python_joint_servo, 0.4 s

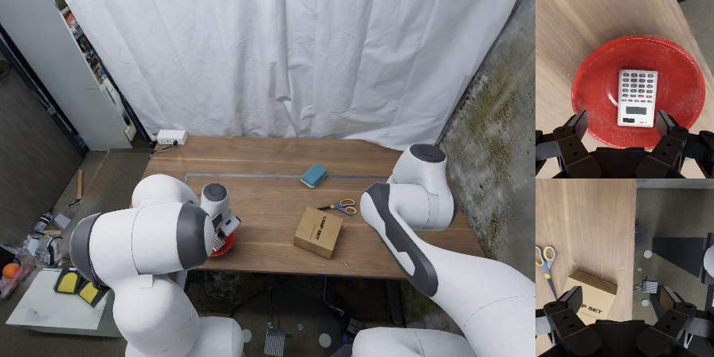R joints -1 -41 0 -153 -1 113 45, 334 -258 319, 2 -1 -100, -100 1 -2, 85. L joints 7 5 0 -154 37 165 55, 431 292 80, 13 17 -98, -80 61 -1, 76. Camera -95 50 1081, 62 4 -78, 4 -100 -2
right.servo_j([-0.010, -0.716, -0.005, -2.670, -0.019, 1.970, 0.792])
right.gripper.move(0.085)
left.servo_j([0.116, 0.083, 0.004, -2.695, 0.637, 2.883, 0.953])
left.gripper.move(0.076)

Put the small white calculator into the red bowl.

left.servo_j([0.064, -0.212, -0.016, -2.794, 0.417, 2.697, 1.126])
left.gripper.move(0.085)
